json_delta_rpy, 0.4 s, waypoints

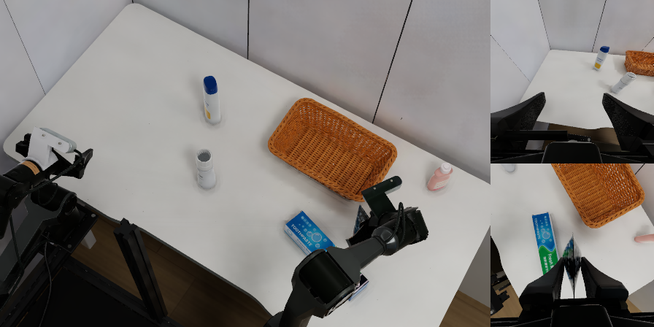R 324 -340 159, 20 37 -91, 86 -50 -1, 28. L 100 321 260, 85 8 -52, 11 -99 3, 100. Camera -358 -430 1673, 39 24 -89, 53 -85 0

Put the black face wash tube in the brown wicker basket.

{"right": {"position": {"x": 46.7, "y": 40.8, "z": 46.7}, "rotation": {"roll": 0.0, "pitch": 0.0, "yaw": -5.3}, "grip": 0.00}}
